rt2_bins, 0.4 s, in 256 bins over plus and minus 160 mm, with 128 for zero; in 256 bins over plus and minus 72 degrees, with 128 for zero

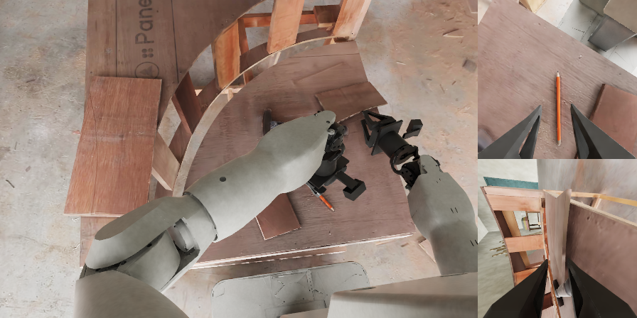R 547 -227 -185, 91 23 -35, -34 -8 -94, 32. L 366 -59 -182, -30 -21 -93, -54 84 -2, 48. Camera 163 240 618, 35 -11 -93, -13 -99 7

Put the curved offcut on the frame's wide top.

0 128 128 128 128 128 127 165 124 128 127 128 128 129 112
